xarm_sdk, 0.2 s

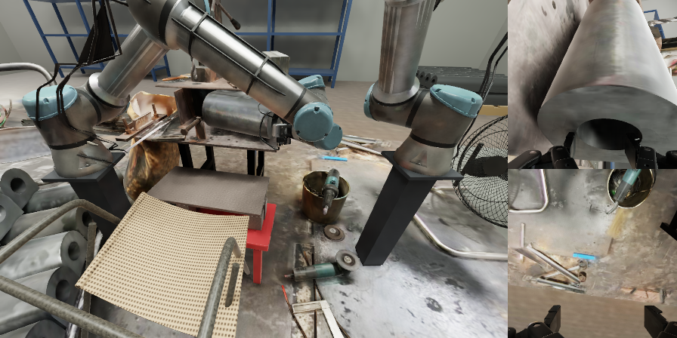R 372 -603 435, 50 -1 -87, 2 100 0, 88. L 216 -94 69, 91 35 -21, 22 1 97, 56. Camera -557 5 368, 83 -1 -56, -1 -100 0
right.set_servo_cartesian([371.7, -602.7, 435.2, 179.8, 29.9, 178.8])
right.set_gripper_position(850)
left.set_servo_cartesian([216.2, -93.9, 69.2, 102.3, -4.0, 109.9])
left.set_gripper_position(545)

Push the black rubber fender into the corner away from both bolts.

left.set_servo_cartesian([223.1, -93.9, 72.2, 102.4, -4.0, 111.1])
left.set_gripper_position(558)
